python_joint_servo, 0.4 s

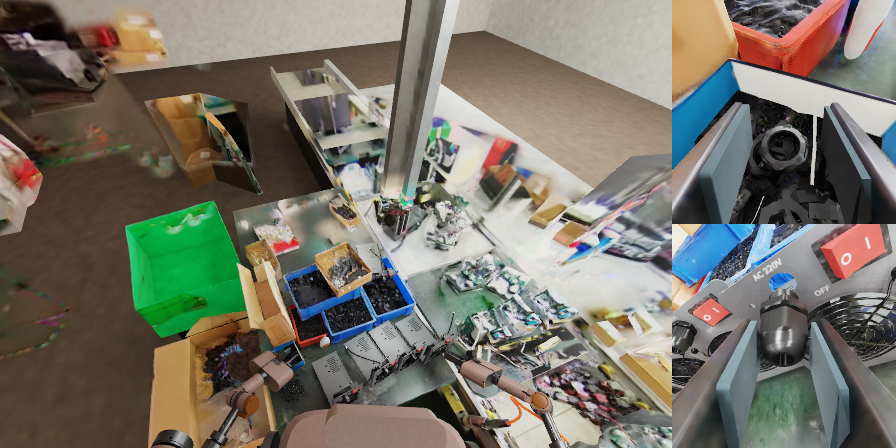R joints 88 -54 -93 -91 95 49 -32, 431 -333 153, 60 68 -41, 41 -71 -57, 23. L joints -68 -80 109 -111 -25 29 27, 453 256 46, 72 -49 -50, -56 -83 0, 33. Camera -60 61 1315, 70 3 -71, 5 -100 0
right.servo_j([1.544, -0.941, -1.627, -1.589, 1.662, 0.850, -0.550])
right.gripper.move(0.023)
left.servo_j([-1.184, -1.404, 1.907, -1.934, -0.432, 0.510, 0.478])
left.gripper.move(0.033)

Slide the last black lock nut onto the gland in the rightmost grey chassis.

right.gripper.move(0.012)
left.servo_j([-1.185, -1.402, 1.909, -1.928, -0.434, 0.503, 0.479])
left.gripper.move(0.015)
